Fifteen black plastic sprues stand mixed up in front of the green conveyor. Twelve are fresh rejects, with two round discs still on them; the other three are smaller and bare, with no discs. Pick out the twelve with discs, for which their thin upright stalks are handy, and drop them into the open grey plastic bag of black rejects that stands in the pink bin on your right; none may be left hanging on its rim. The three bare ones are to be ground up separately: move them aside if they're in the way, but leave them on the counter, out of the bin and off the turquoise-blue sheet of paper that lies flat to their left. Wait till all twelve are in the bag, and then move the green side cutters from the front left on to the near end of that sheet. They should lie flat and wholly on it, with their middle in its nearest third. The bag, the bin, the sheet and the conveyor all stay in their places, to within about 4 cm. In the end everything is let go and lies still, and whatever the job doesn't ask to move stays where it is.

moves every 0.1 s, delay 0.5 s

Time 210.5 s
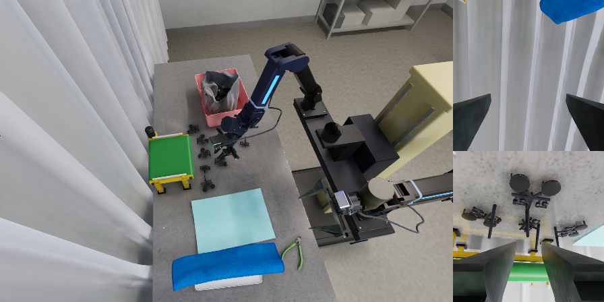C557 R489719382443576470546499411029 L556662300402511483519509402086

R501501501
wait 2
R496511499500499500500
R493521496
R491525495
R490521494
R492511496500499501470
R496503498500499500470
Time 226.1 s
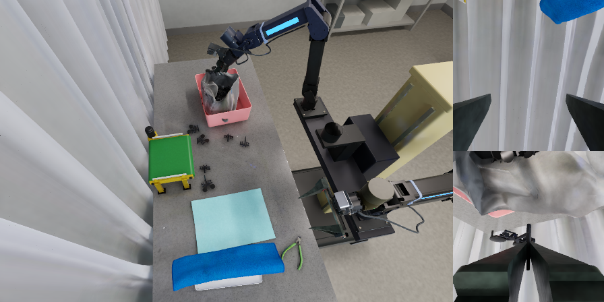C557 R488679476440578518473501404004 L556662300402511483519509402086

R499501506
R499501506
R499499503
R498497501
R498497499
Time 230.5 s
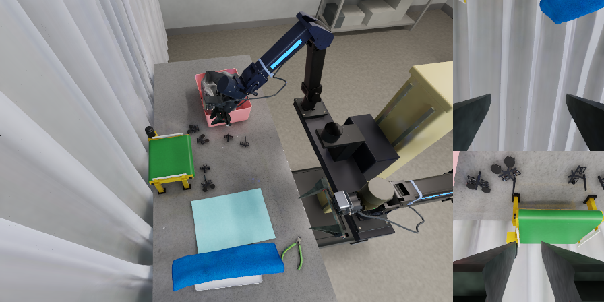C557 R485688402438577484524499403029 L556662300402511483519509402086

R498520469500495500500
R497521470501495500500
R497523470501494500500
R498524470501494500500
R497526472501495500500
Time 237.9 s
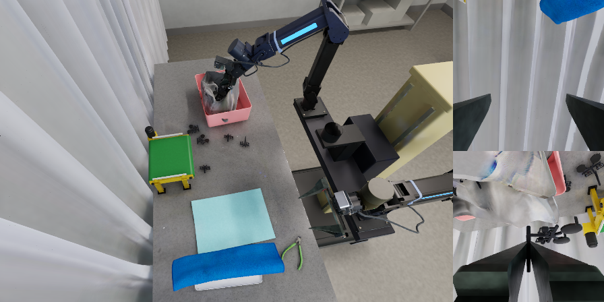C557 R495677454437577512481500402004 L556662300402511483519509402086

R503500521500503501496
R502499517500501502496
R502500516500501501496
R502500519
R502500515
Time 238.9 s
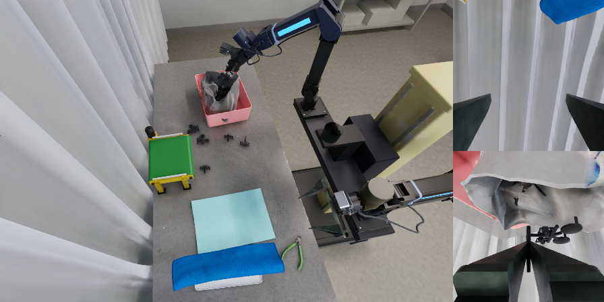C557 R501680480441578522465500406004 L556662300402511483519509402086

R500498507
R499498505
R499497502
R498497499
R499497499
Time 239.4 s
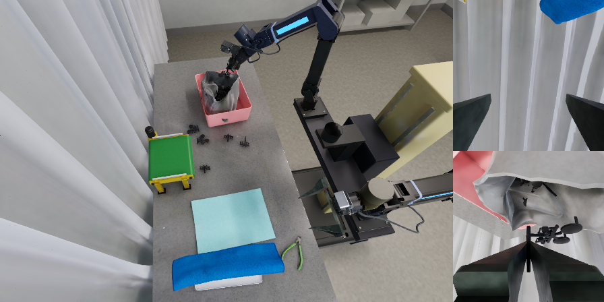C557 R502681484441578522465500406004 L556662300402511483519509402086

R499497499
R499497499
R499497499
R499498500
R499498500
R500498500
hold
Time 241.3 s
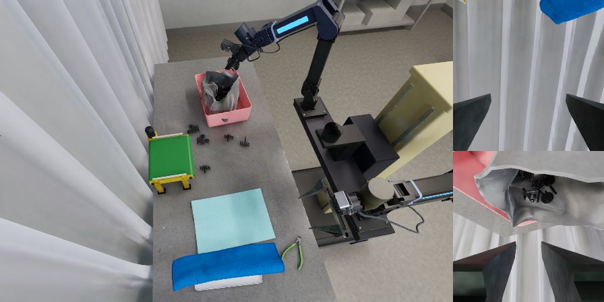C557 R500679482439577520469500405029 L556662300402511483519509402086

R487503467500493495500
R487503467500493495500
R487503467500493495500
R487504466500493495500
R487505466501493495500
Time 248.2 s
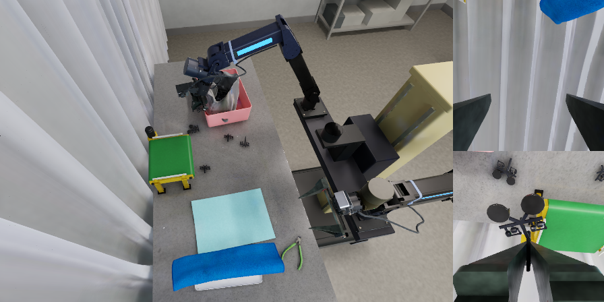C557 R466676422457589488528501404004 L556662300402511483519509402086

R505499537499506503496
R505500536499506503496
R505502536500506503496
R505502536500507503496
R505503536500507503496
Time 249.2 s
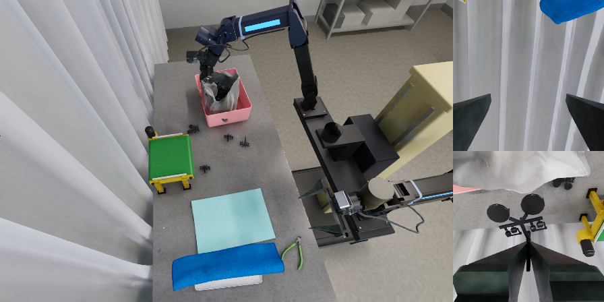C557 R472674460452588500503501400004 L556662300402511483519509402086

R503506518499501501496
R504506522
R502503516500502501496
R501503510
R500502508
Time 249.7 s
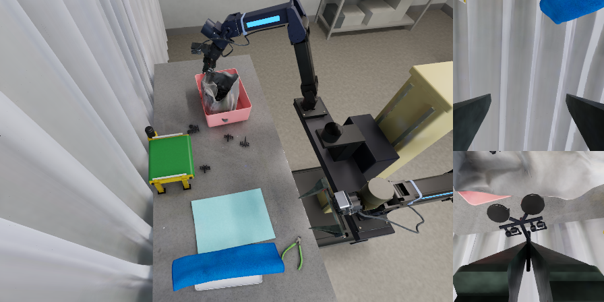C557 R474675473449586503495501400004 L556662300402511483519509402086

R501502510
R500501510
R500501508
R500501507
R500501508
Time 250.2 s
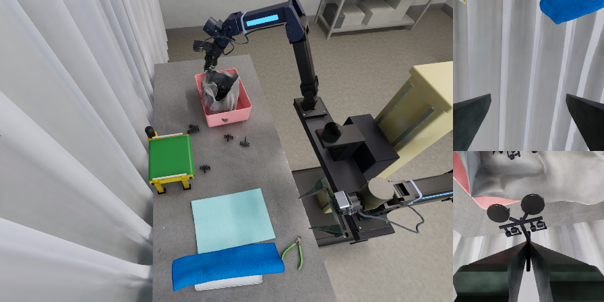C557 R476678481449586504492500400004 L556662300402511483519509402086

R500500507
R500500504
hold
hold
hold
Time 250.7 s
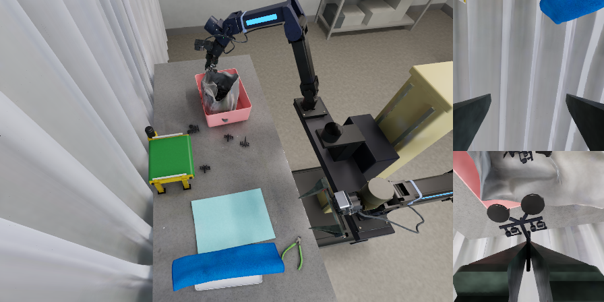C557 R476679485449586504492500400004 L556662300402511483519509402086

hold
hold
hold
hold
hold
R500498500500500500527
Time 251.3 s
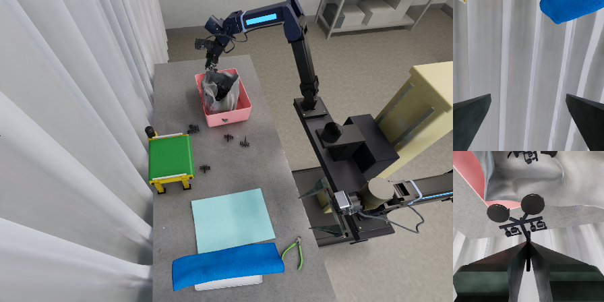C557 R476679486449586504492500400004 L556662300402511483519509402086

R500497500500500500527
R498497490500502500519
R498498480499504499500
R496497469499511499500
R495495465499518499500
R494496465499522499500
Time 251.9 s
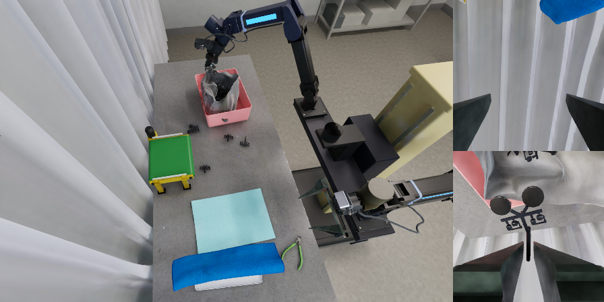C557 R476678486448585504492500400027 L556662300402511483519509402086

R495498466498523499500
R497501468499524498482
R497502468499524498482
R496506469499524498490
R498510469499524498500
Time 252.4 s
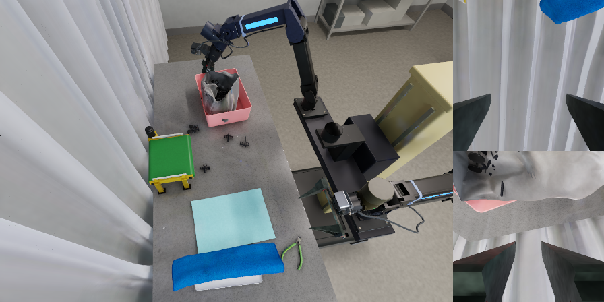C557 R473677471451586510478498402030 L556662300402511483519509402086

R498512471499524498500
R498514471499524498500
R499518473500524497500
R500520474500524497500
R501524477501524497500
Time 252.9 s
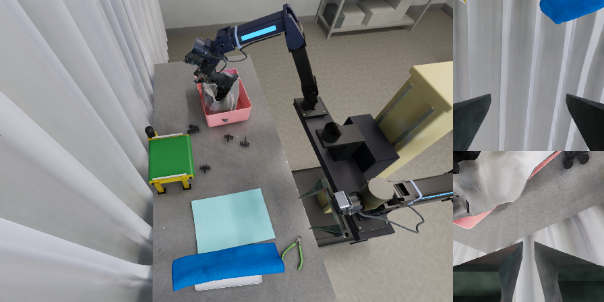C557 R469679454458588522448497415013 L556662300402511483519509402086

R501526480501524497500
R502529484501524497500
R503531486501523497500
R504533490502523497500
R505534492502523497500
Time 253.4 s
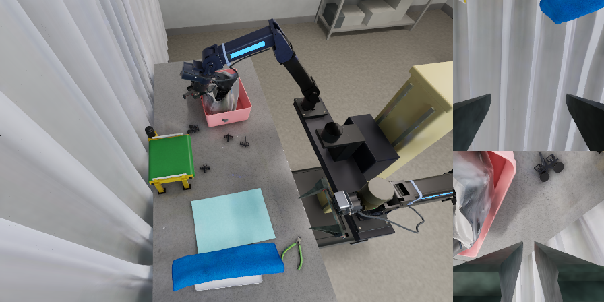C557 R466688437470590531423496436013 L556662300402511483519509402086

R506532496503518497500
R506528500503512498500
R505522502503507498500
R503512503504504499500
R503510503504502499500
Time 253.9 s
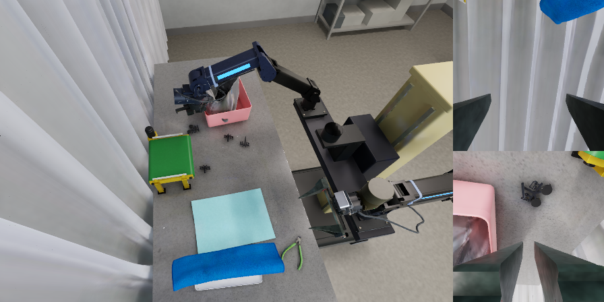C557 R464703428484592536406497465013 L556662300402511483519509402086

R503510503504501499500
R503511504504501499500
R504511505504501499500
R505510505504501499500
R504509505504501499500
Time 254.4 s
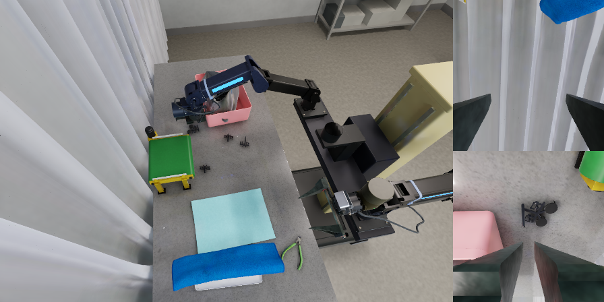C557 R465713426489592537403498476013 L556662300402511483519509402086

R504508504504501498500
R505509504504501498500
R505506505504500498500
R504502505504500499500
R505501505504500499500
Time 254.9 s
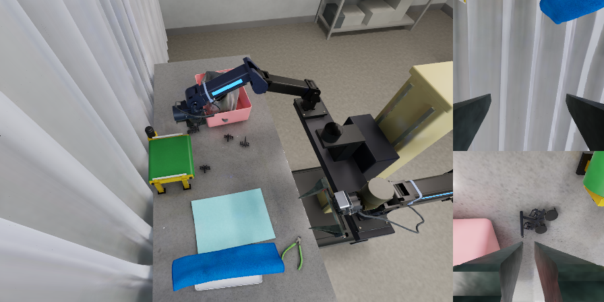C557 R464717426488592537403497476013 L556662300402511483519509402086

R505500505504500498500
R504497505504500499500
R503497505504500499500
R504499504503500499500
R502498502
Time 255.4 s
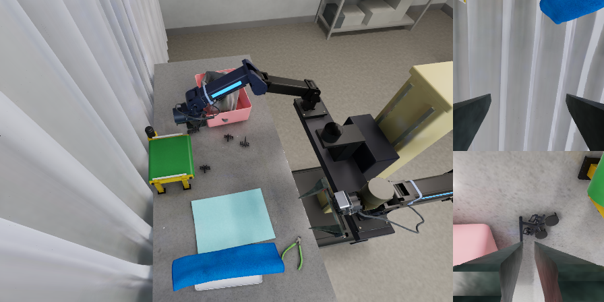C557 R465720426489592537403498476013 L556662300402511483519509402086

hold
hold
hold
hold
hold
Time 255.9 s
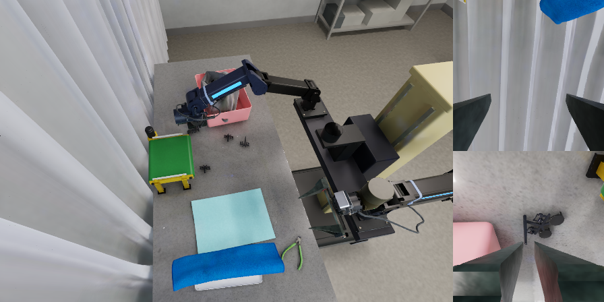C557 R466720427490591540403500476013 L556662300402511483519509402086

hold
R499508503
R498516506
R497521508
R498524509
R500517506500500499487
R500510502500500499487
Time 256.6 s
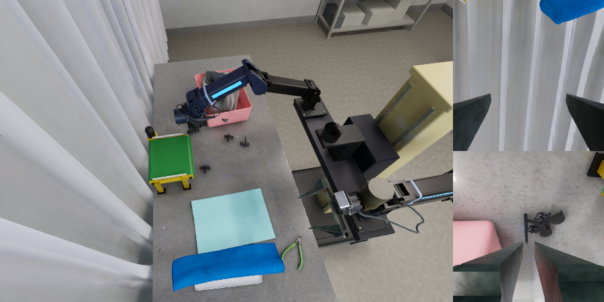C557 R466720427490591540403500476013 L556662300402511483519509402086

R500506500
R501506500
R501506500
R502494498
R503482495
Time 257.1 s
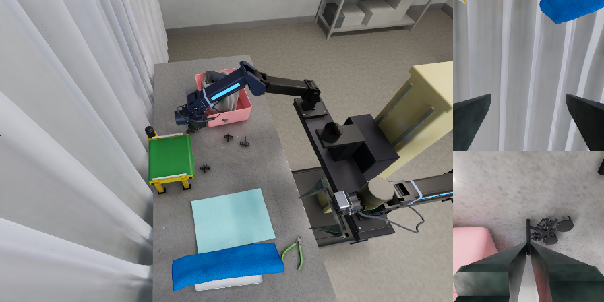C557 R465725430489591540403499477003 L556662300402511483519509402086

R504462492500498499497
R502444490500496501497
R503433493500494502497
R506433498500492501497
R509435507501489501497
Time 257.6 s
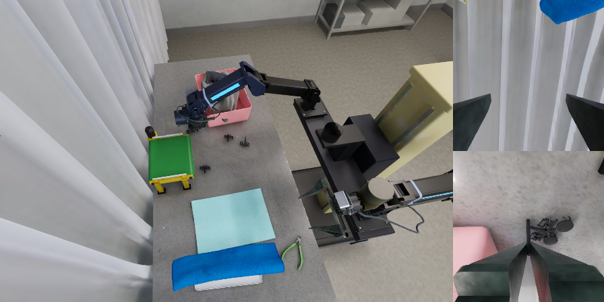C557 R466725430491591541403501477003 L556662300402511483519509402086

R511437513502487500497
R513444521503486501497
R515451527503485501497
R514464529502485502497
R513471528502485503497
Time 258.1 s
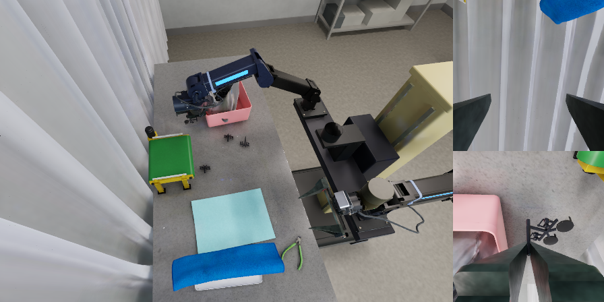C557 R468696427485591539405499467003 L556662300402511483519509402086

R514480527501484503497
R514484526501484503497
R514487527501484503497
R514490527501484504497
R515493527500483504497
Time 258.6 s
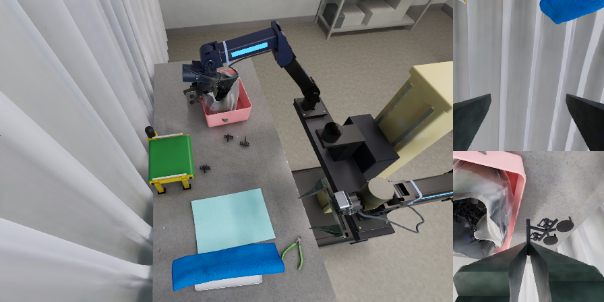C557 R476676440477589539414500448003 L556662300402511483519509402086

R514494527501483504497
R515496527501483504497
R515498527501483504497
R514499526501483505497
R514500526501483505497
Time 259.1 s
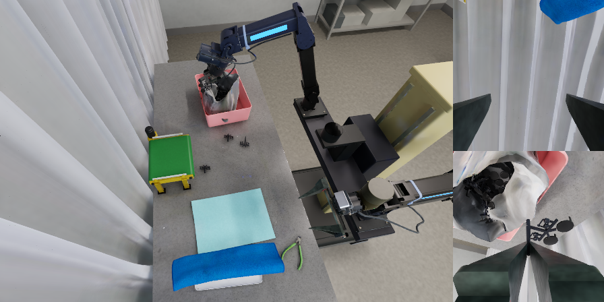C557 R486673454468588534428501430003 L556662300402511483519509402086

R513500524501485505497
R511500521501488505497
R506498514501491505497
R504497512500494504497
R503497510500495504497
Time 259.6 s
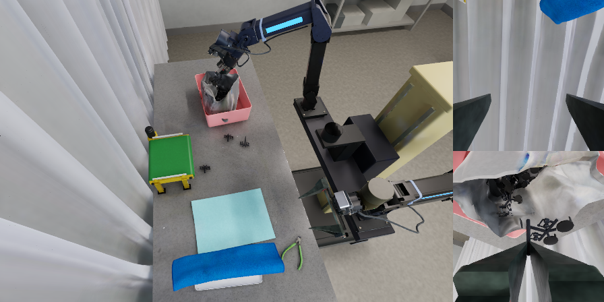C557 R497675469460587527446501416003 L556662300402511483519509402086

R503497509500496504497
R501496507500497504497
R499495505500498504497
R499496504500498504497
R499496504499497505497
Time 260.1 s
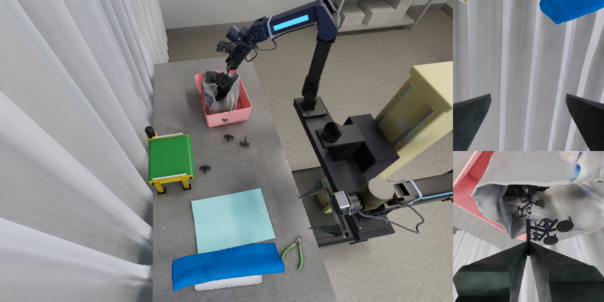C557 R504677478457587524454502411003 L556662300402511483519509402086

R498495505499497505497
R498495504500498504497
R497494502500498504497
R496494500500498504497
R494493499500498504497
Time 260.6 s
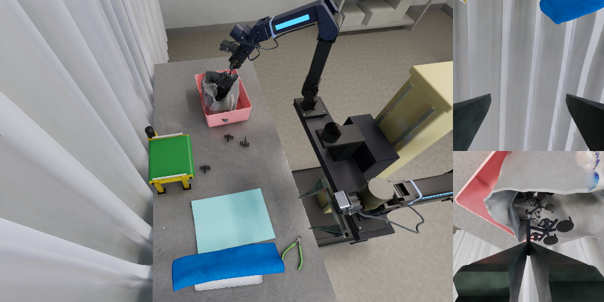C557 R507679481456587524455502411003 L556662300402511483519509402086

R494493498500498504497
R494493498500499504497
R494493498500499504497
R495495499500499503497
R498497499
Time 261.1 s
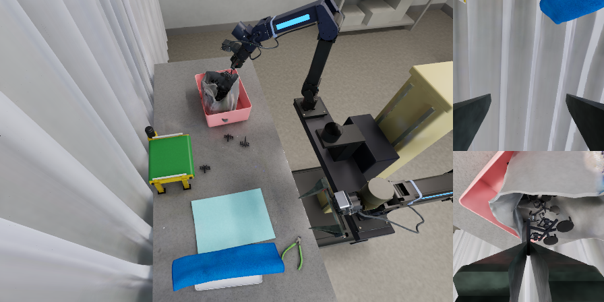C557 R508679483456587523456502410003 L556662300402511483519509402086

hold
hold
hold
hold
R500499500500500500535
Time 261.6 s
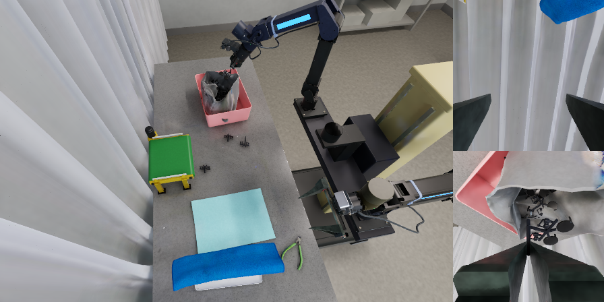C557 R506678483453585523457501410003 L556662300402511483519509402086

R500498500500500500535
R503490493500500500526 L503508503502499495460
R507483486499500500507 L507516507503497491460
R511480480 L510527507505494485463
R513483477 L511531503506492482482
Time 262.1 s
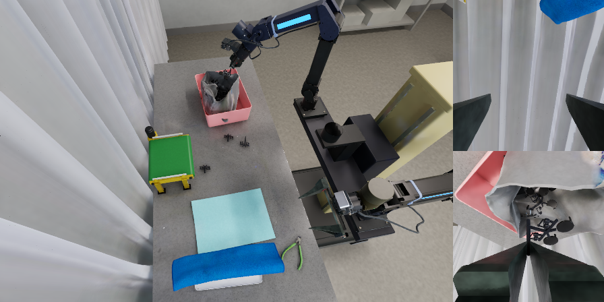C557 R506678483453585523457501410012 L556662300402511483519509402086

R515487475 L510534499507491480493
R517491475 L509534498507491481500
R518492474 L507533498508491482500
R518493474 L506533497508491482500
R518495474 L503531496508492483500
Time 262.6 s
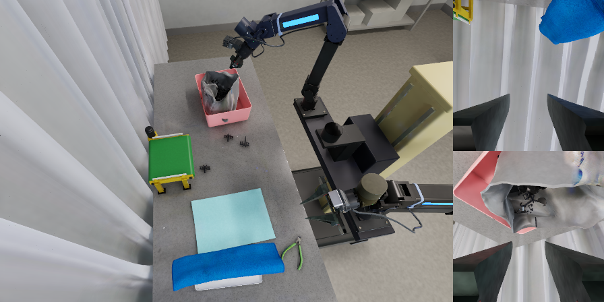C557 R508670475451584521459499409038 L559673304406529480524510403036

R518497474 L501529495508492484500
R517498477 L499528496508493484500
R515498480 L498528496507493485500
R510499490 L496529494507493485500
R505500498 L496530492507493484500
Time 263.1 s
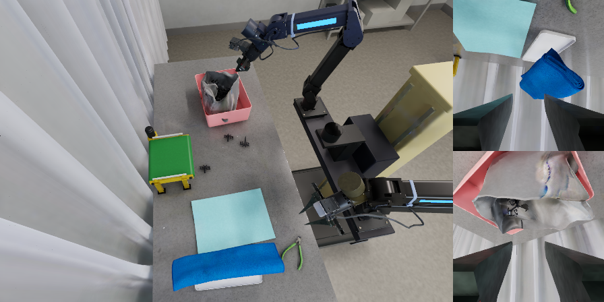C557 R515665462451585521460499409038 L564693303427563474540508408036

R503501503 L494529491506495488500
R502501503 L494526491505496492500
R502501503 L493517493503498495500
R502501503 L492512493
R502501502 L493511492
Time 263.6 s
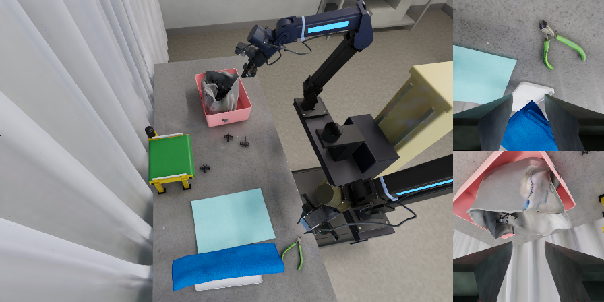C557 R520664453451585521459499409038 L567710299454585474552502415036

R501501501 L494511492
L495509493
L496507494
L497506495
L498506496
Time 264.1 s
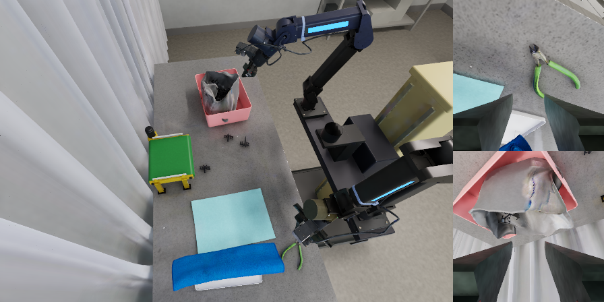C557 R520664454452585522458500409038 L567720296465591477556501417036

L498506496
L497506495
L497504497
L498501498
L498500499
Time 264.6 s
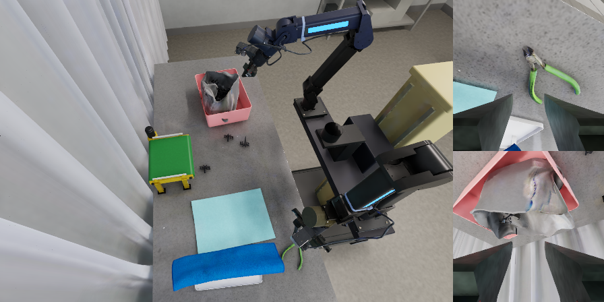C557 R520664454452585522457500410038 L566724294464590477556501417036

hold
hold
hold
hold
L495506497
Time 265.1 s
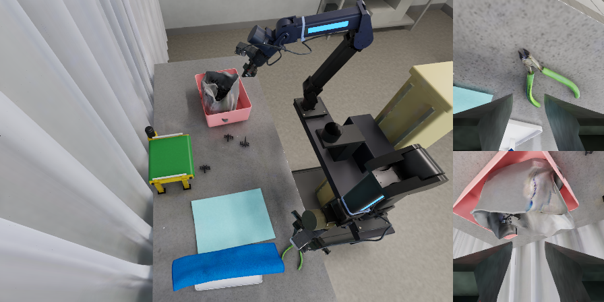C557 R520664454452585522457500410038 L566725292464590477556502417036

L491512495
L490513494
L490512495499499501500
L492510496
L493509496
L496505497499500501465
L499501498499500501465
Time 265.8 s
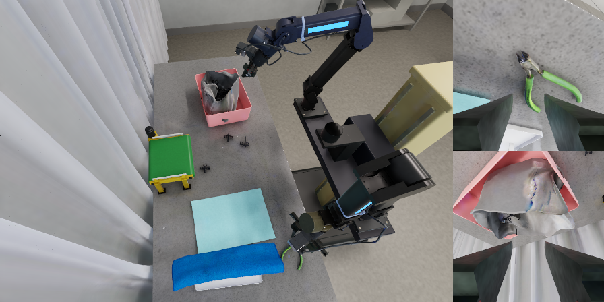C557 R520664454452585522457500410038 L564729291464591478556501417036

L500499499499500500479
L501500500500500500492
L501500500500500500492
L501500500500500500492
L504495504
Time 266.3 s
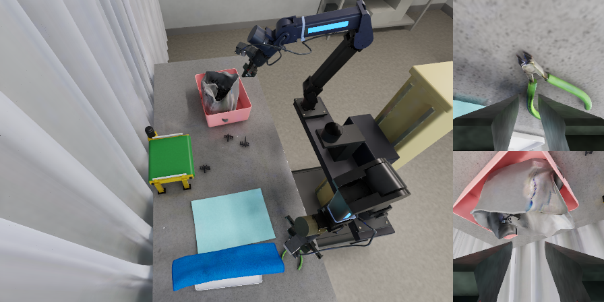C557 R520664454452585522457500410038 L561733290463590477556501417009

L507489509
L509483519
L510481526500497499492
L507484530501495498492
L504487531501493498492
L497489531500492498492
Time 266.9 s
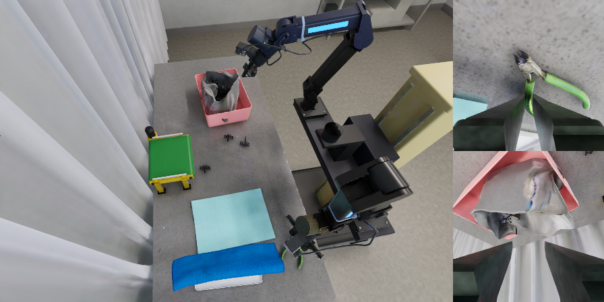C557 R520664454452585522457500410038 L562731292462590477555502416009

L491490530499492499492
L486492527499492499492
L482493525499492499492
L477495521499492499492
L474497519499492499492
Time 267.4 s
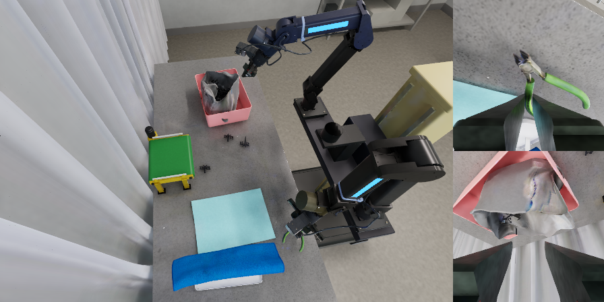C557 R520664454452585522457500410038 L562723307463590477557502418009

L471499514498493499492
L469500512498494500492
L467503508498494500492
L466504506498494500492
L467507500498495500492
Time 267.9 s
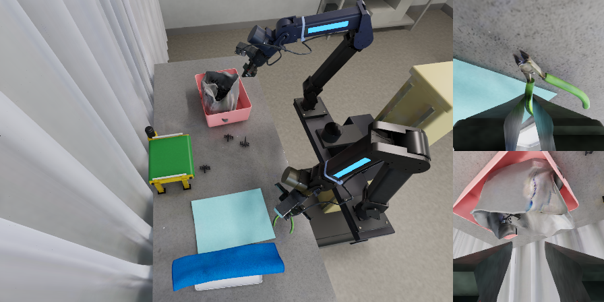C557 R520664454452585522457500410038 L551720320466591475564503423009

L472508496497496499492
L480507495497497499492
L486508494497499499492
L490510492
L491510491
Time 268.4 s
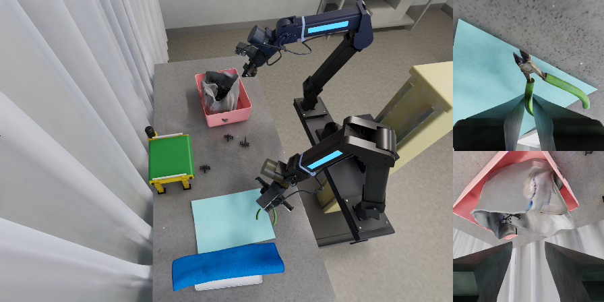C557 R521664454452585522457500410038 L535722326468591473569503428009

L491507493
L492506495
L493505496499499501492
L494505495
L494505495
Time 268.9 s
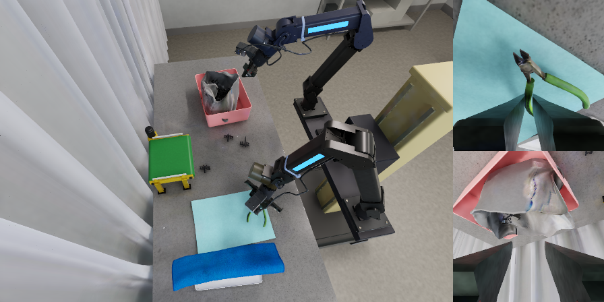C557 R521664454452585522457500410038 L528727324470591471571501429009

L494506496
L496503497
L498501498
hold
hold
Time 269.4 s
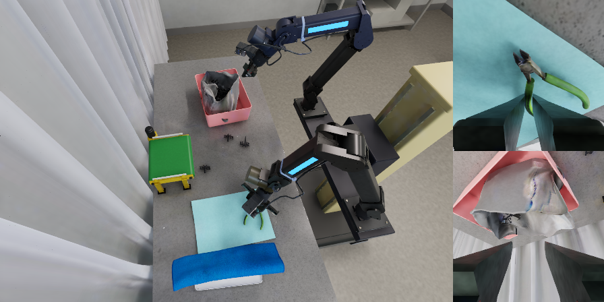C557 R521664454452585522457500410038 L526730322469591471571502430009

hold
hold
hold
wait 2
L500500499499500500527
L499500499499500500527
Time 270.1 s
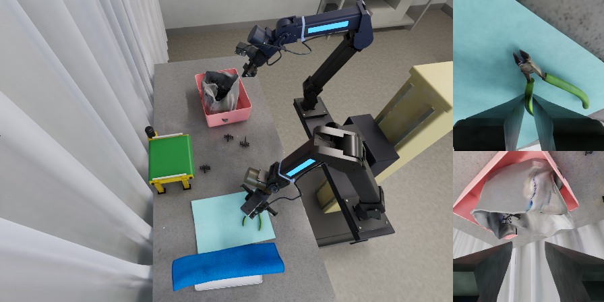C557 R521664454452585522457500410038 L525731322469591471571502430009

L502493501499500500520
L506486504
L510474505
L513467504
L519458500
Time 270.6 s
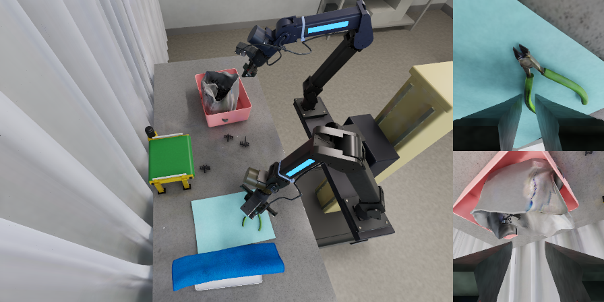C557 R521664454452585522457500410038 L524731322469590470571501430031

L526453498
L537454497
L545457497
L536472498
L523485498
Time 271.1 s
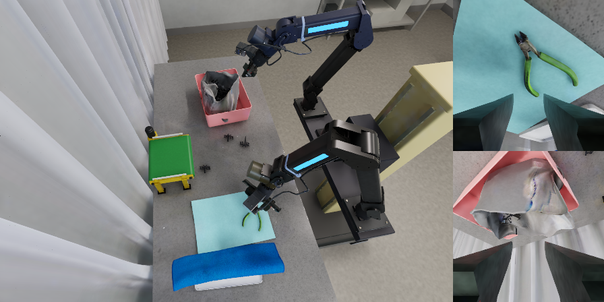C557 R521664454452585522457500410038 L528718323468590470571501429034

L512497499
L506499500
L502500501
L502500501
hold
